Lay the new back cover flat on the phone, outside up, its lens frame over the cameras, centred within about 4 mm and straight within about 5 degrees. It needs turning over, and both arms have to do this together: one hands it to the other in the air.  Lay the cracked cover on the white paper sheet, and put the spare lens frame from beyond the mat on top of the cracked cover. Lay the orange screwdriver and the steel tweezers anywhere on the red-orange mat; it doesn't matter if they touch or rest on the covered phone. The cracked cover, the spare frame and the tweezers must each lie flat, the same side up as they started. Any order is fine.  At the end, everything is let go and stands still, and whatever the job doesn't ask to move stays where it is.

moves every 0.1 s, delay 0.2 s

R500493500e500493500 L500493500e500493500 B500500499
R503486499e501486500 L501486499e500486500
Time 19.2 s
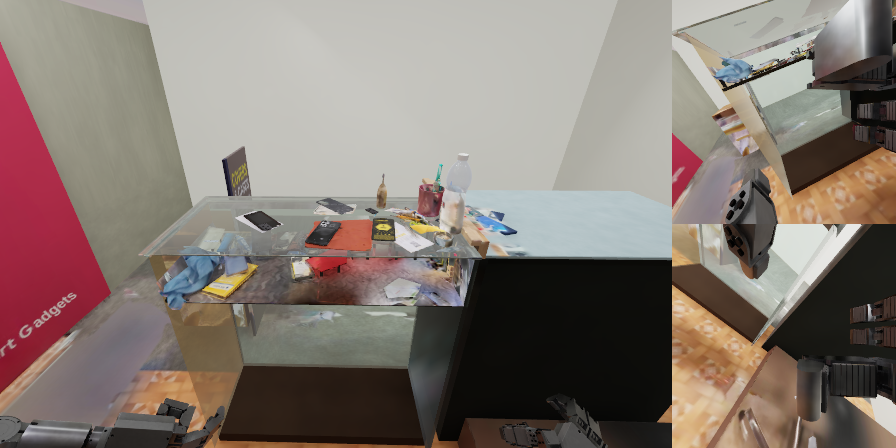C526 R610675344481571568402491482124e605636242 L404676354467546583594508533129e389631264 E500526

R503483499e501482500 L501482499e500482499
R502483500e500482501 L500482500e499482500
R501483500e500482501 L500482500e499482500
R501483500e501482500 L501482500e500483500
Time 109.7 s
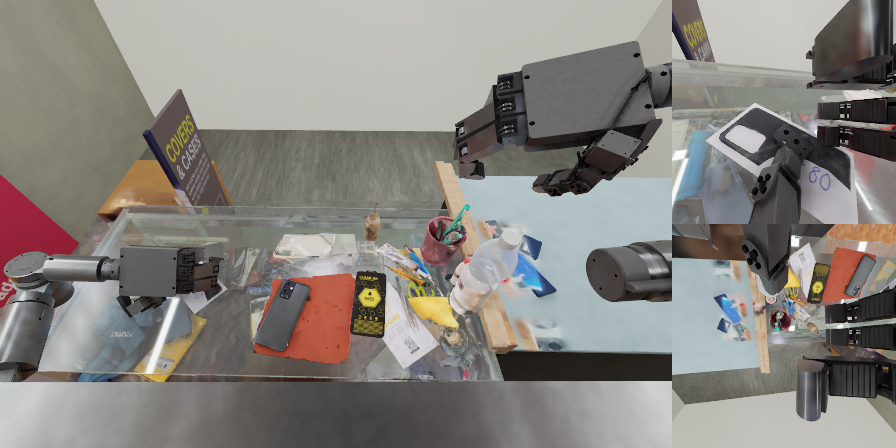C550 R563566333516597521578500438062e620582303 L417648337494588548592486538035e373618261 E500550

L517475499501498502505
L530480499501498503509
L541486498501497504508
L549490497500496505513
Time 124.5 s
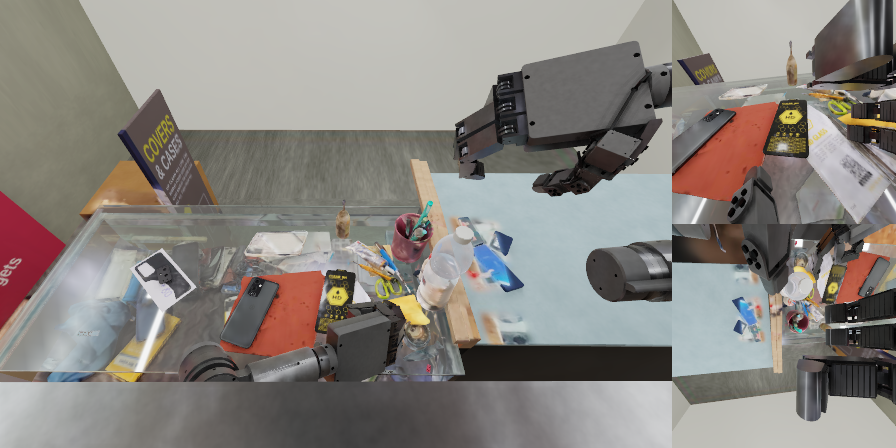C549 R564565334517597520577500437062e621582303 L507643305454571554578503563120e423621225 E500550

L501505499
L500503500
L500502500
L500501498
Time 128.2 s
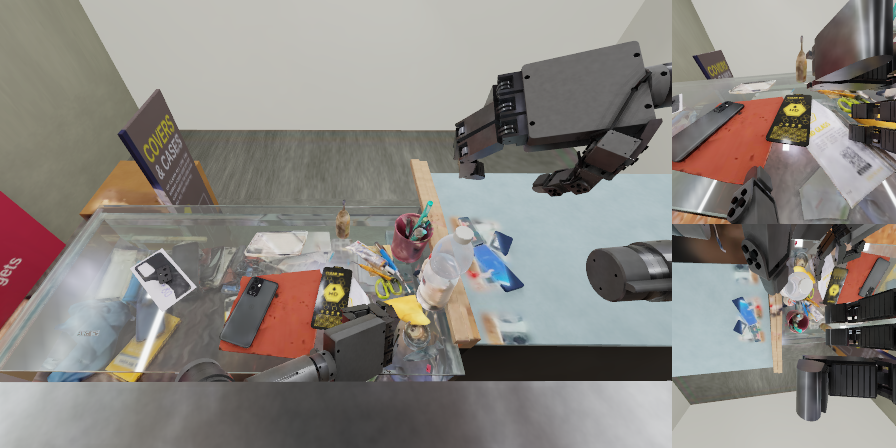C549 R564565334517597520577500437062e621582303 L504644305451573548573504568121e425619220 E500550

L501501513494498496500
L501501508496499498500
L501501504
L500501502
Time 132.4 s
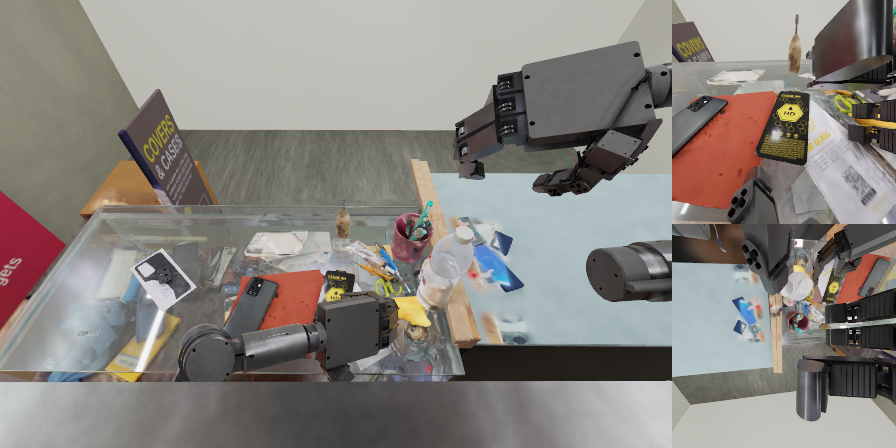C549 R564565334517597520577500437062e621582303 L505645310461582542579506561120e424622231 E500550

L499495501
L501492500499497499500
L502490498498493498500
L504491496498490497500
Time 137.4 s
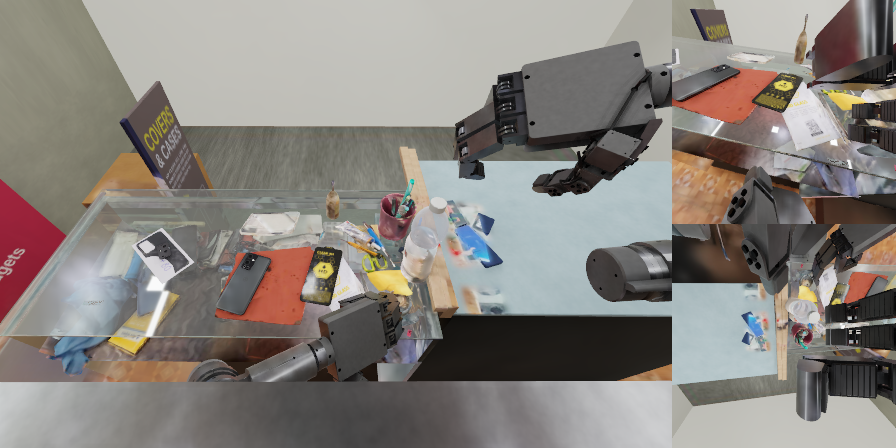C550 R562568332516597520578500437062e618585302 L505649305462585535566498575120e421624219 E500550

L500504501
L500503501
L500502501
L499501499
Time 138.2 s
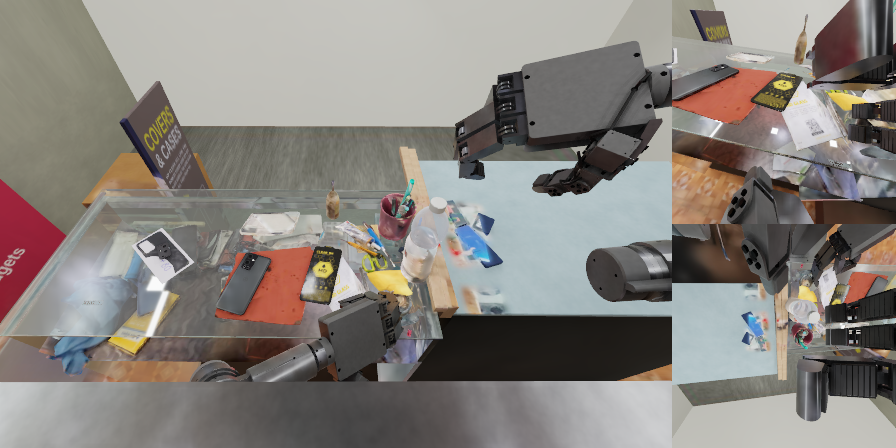C550 R562568332516597520578500437062e618585302 L505650306462585537566497575121e420624219 E500550

L499501490
L499501490
L499500490
L498501491
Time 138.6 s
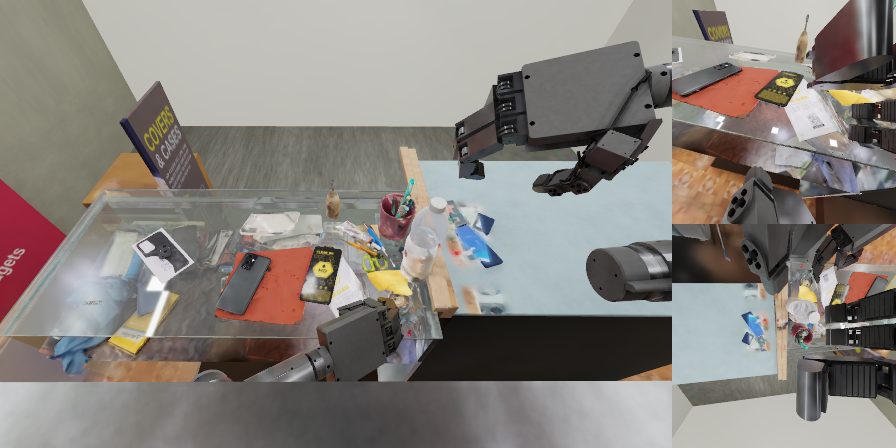C550 R562568332516597520578500437062e618585302 L504650302462585537566497575121e418624216 E500550

L498501492
L499500494
L500500496
hold
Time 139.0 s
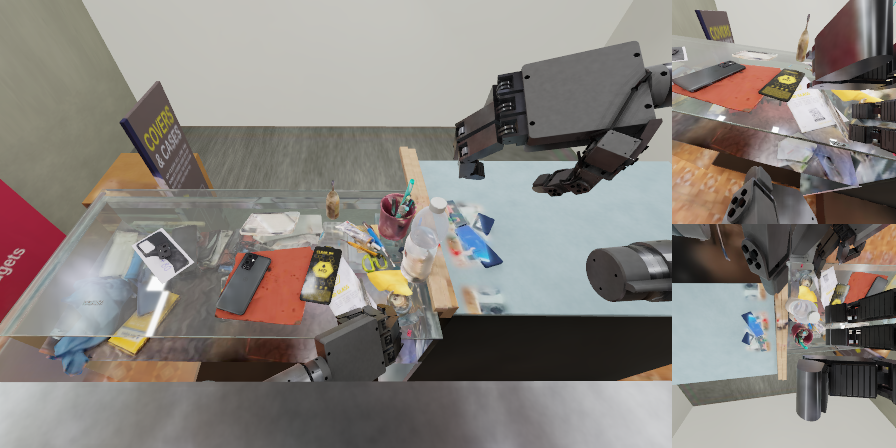C550 R562568332516597520578500437062e618585302 L504650298462585537566497575121e417623213 E500550

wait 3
L500499500
L500498500
L500496500
L500495500
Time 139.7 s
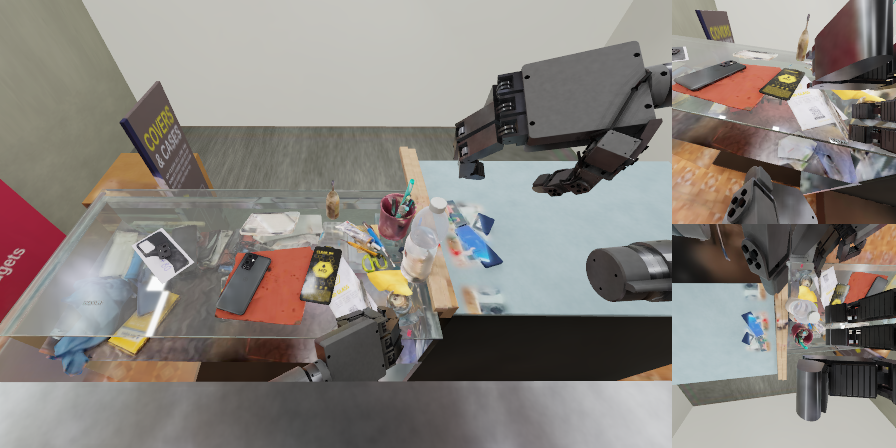C550 R562568332516597520578500437062e618585302 L504650298462585537566497575121e417623212 E500550

L500496500
L500496500
L499497503
L498498506
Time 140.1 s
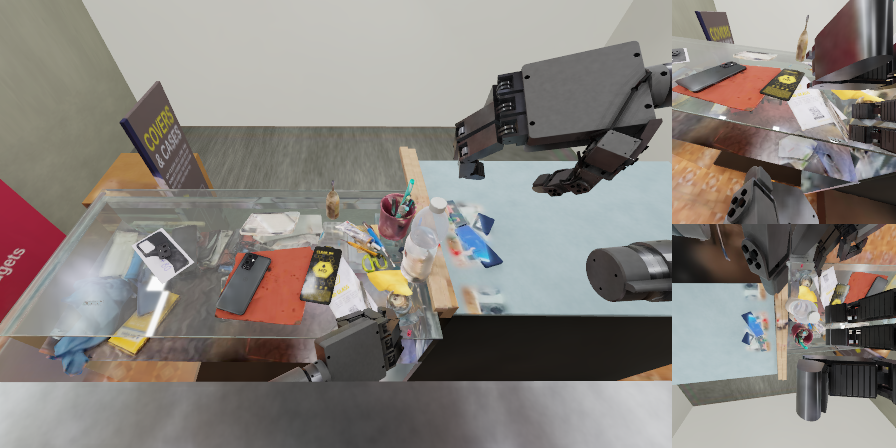C550 R562568332516597520578500437062e618585302 L504649297462585537566497575121e418623212 E500550

L497497512501501500500
L496496517501502500500
L495497516
L495498514500502500500
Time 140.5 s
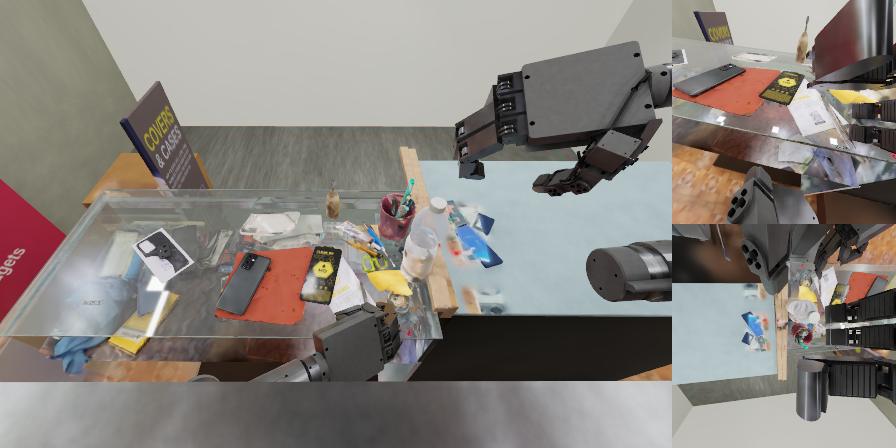C550 R562568332516597520578500437062e618585302 L503648300462585537567497574121e418623215 E500550

L498499509
L499500505
hold
hold
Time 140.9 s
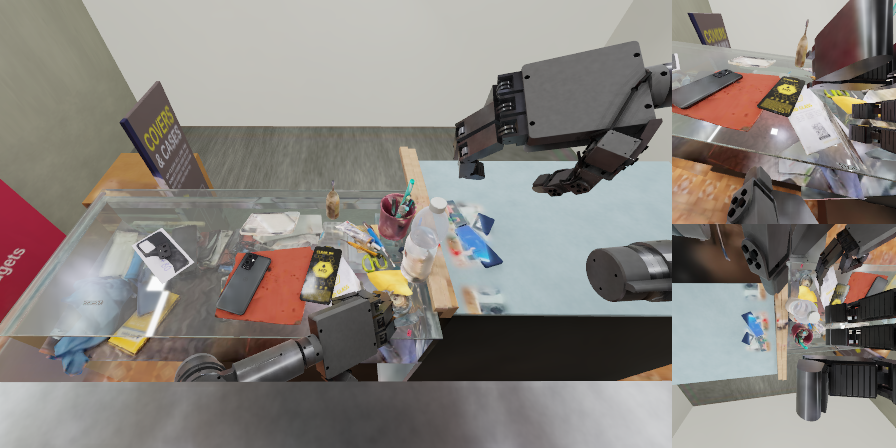C550 R562568332516597520578500437062e618585302 L501648306463585538568497573121e417625220 E500550

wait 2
L500501500
L500502500
L500503500
L501504500
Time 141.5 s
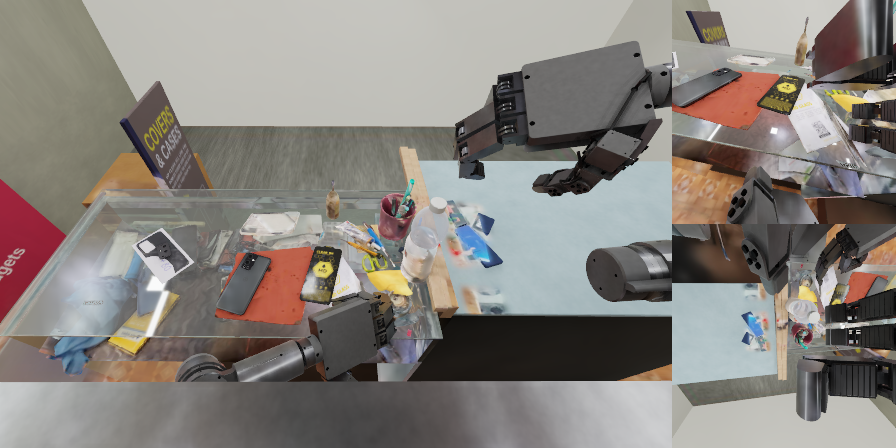C550 R562568332516597520578500437062e618585302 L501648306463585538568497573121e417625221 E500550

L501504500
L500504500
L500503500
L500502500
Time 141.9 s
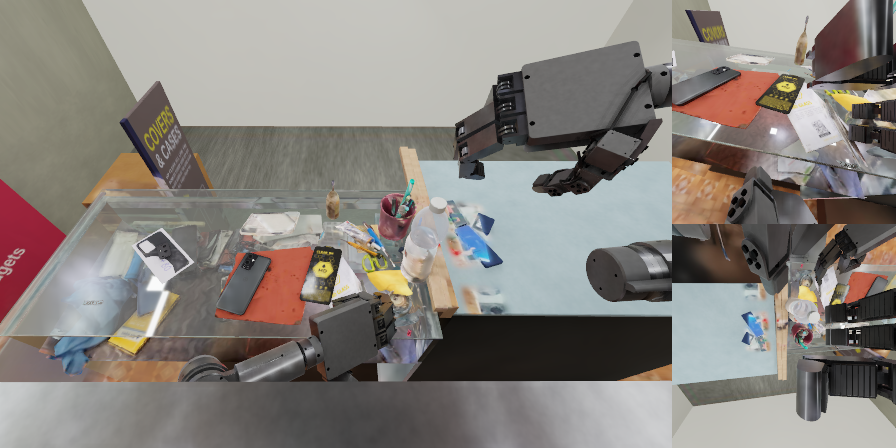C550 R562568332516597520578500437062e618585302 L502649306464585538568497573121e416626221 E500550

L500501499
L499501497
L499501494
L499501492
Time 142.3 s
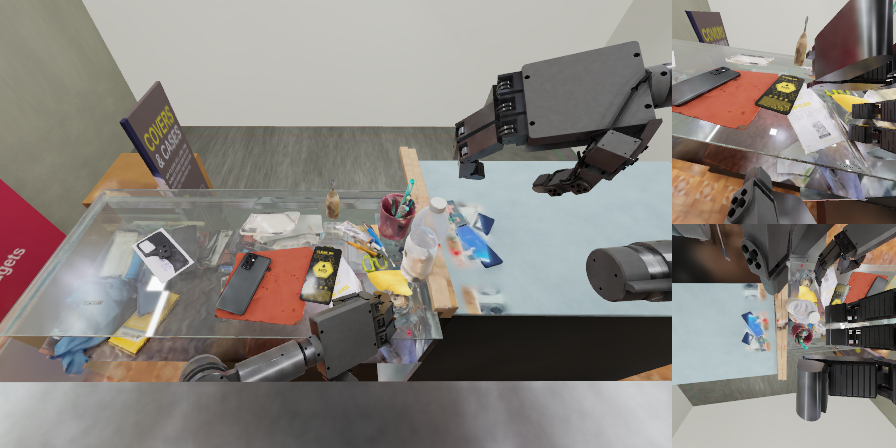C550 R562568332516597520578500437062e618585302 L502650306464585539568496573121e415626221 E500550

L499501491
L499501489
L499501488
L500501488
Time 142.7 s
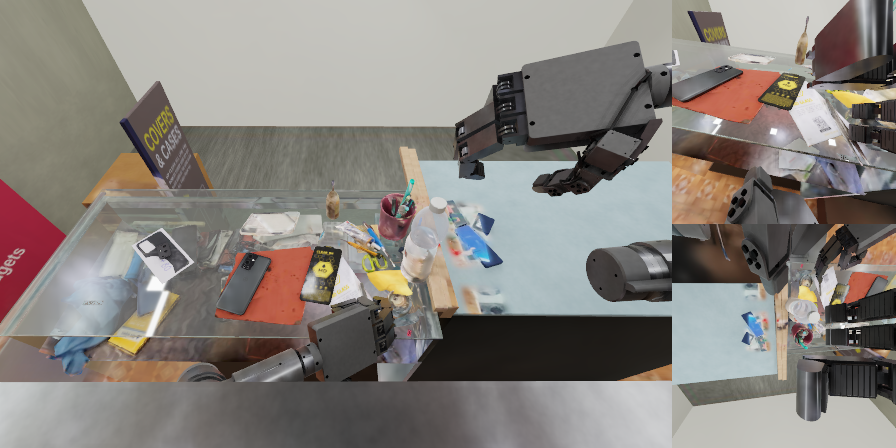C550 R562568332516597520578500437062e618585302 L501650303463585539568496573121e414625219 E500550

L500501490
L499500491
L499500494
L500501496
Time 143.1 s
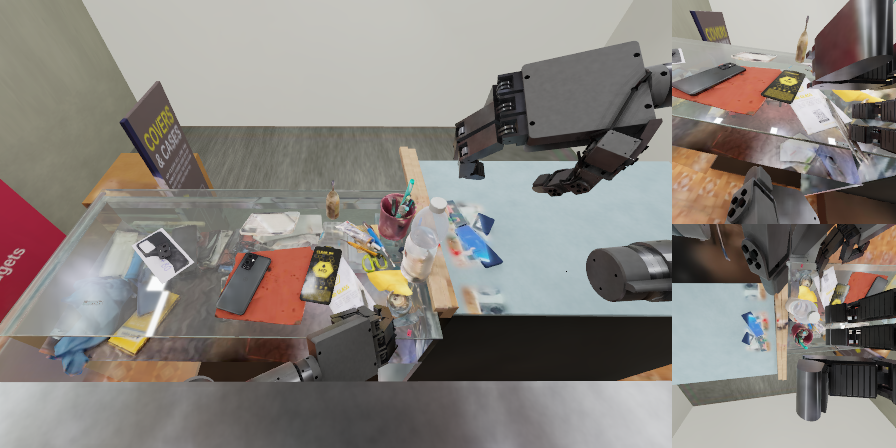C550 R562568332516597520578500437062e618585302 L501650298463585539568496573121e413625215 E500550

L500499498
L500498499
L500497500
L500496500
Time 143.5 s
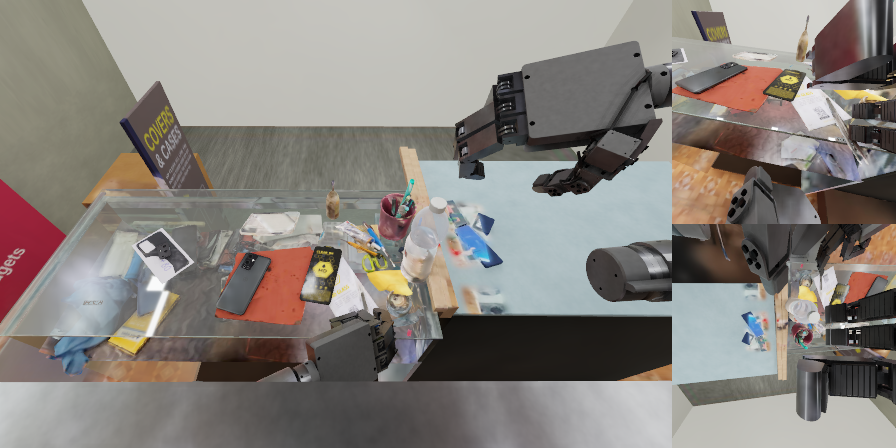C550 R562568332516597520578500437062e618585302 L501650297463585538568497573121e413624213 E500550

L500496499
L500496500
L499498503
L498499505
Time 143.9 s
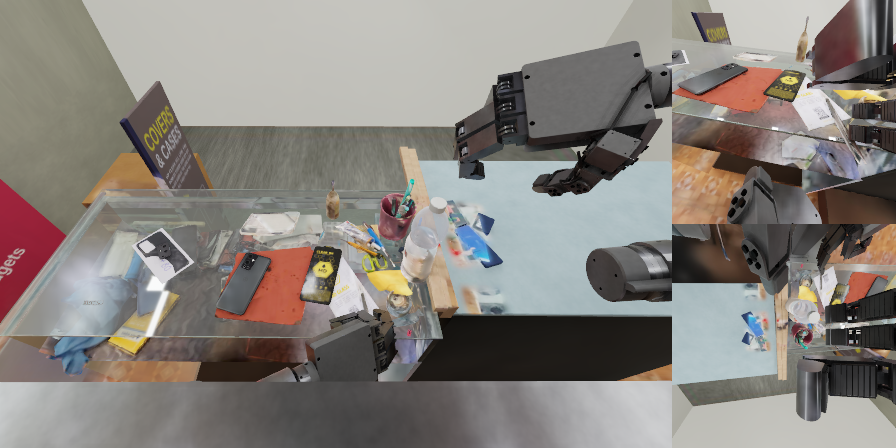C550 R562568332516597520578500437062e618585302 L501649296463585538569497573121e414624213 E500550

L498498509500502500500
L497497513500503500500
L496497516501503500500
L495498517501503500500
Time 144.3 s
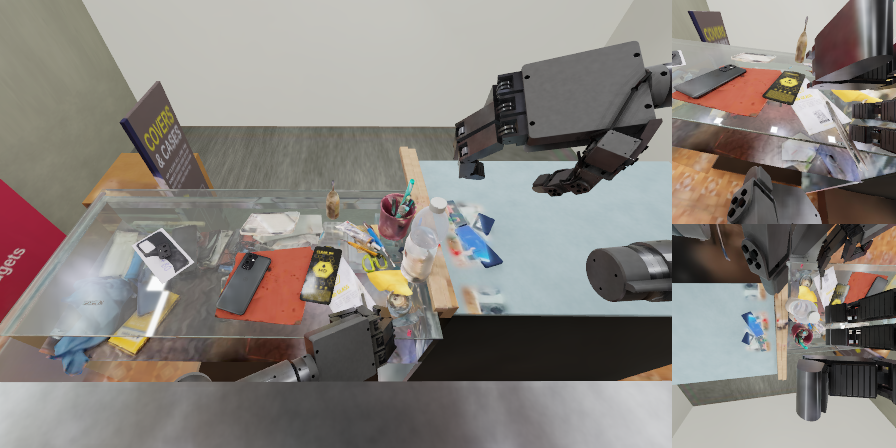C550 R562568332516597520578500437062e618585302 L500648299464585538570497572121e414625216 E500550

L496499514500503500500e499503514
L498500510e501502510
L499501505
L499501503
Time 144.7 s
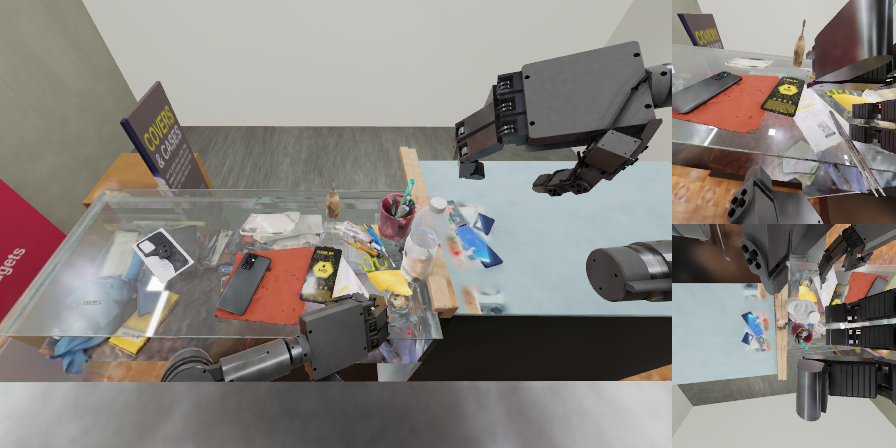C550 R562568332516597520578500437062e618585302 L498648305465585540573497569121e412627223 E500550

hold
hold
hold
hold
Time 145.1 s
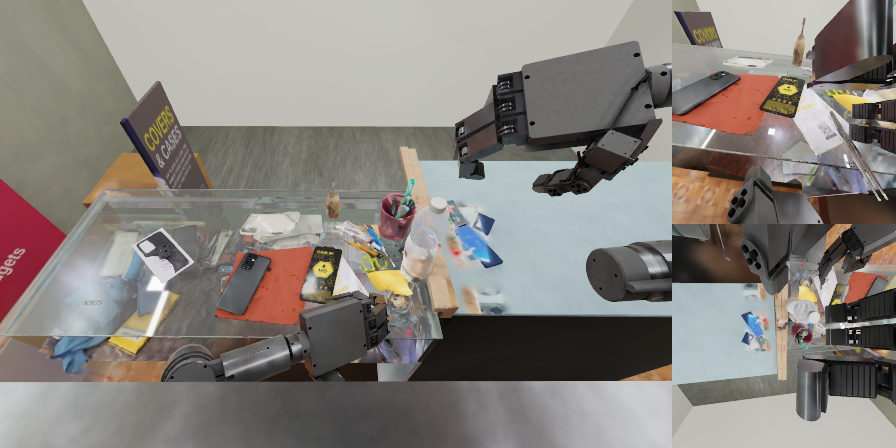C550 R562568332516597520578500437062e618585302 L498648306466585540573497568121e412627224 E500550

L501501500
L501502500
L501503500
L501504500
L501504500
L500504501
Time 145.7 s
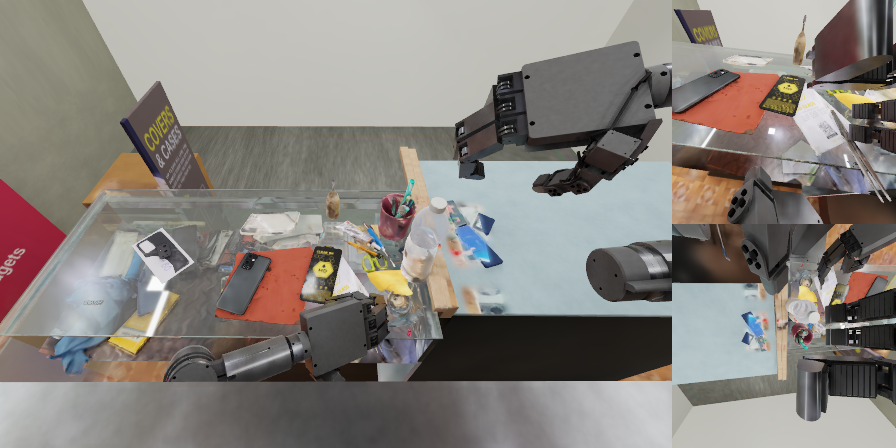C550 R562568332516597520578500437062e618585302 L498649306466585540573497569121e412627224 E500550

L500503500
L500503500
L500502499
L500501497500501500500
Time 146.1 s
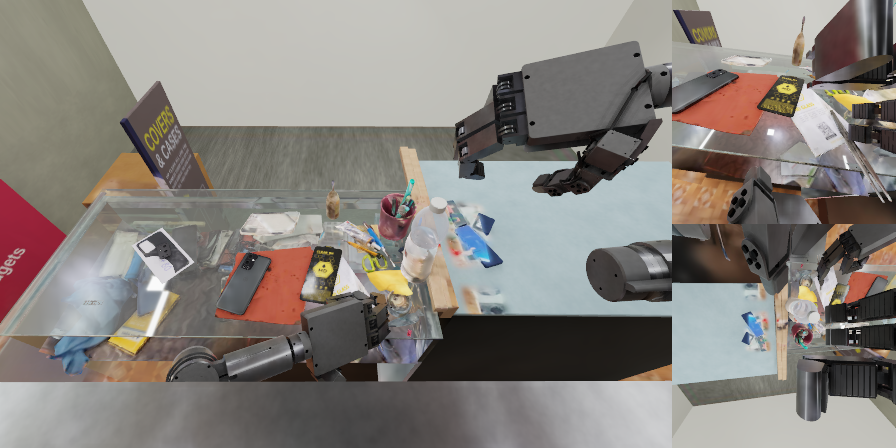C550 R562568332516597520578500437062e618585302 L499649307466585541573496569121e411627225 E500550

L500501494
L501501492500501500500
L501501490500502500500
L500501488
